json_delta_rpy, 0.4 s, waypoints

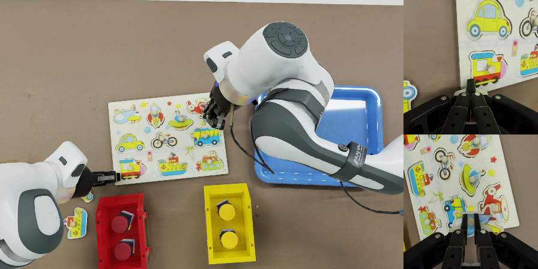R 585 -31 80, -15 34 -93, 97 -13 -21, 12. L 429 207 19, 7 -45 -89, 9 -89 45, 1. Camera 423 -11 867, 14 0 -99, 0 -100 1

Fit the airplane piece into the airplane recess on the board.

{"right": {"position": {"x": -1.8, "y": 54.8, "z": 1.1}, "rotation": {"roll": -0.2, "pitch": 0.7, "yaw": -21.7}, "grip": 0.00}, "left": {"position": {"x": -2.8, "y": 2.8, "z": -18.9}, "rotation": {"roll": 1.5, "pitch": 1.5, "yaw": -0.5}}}
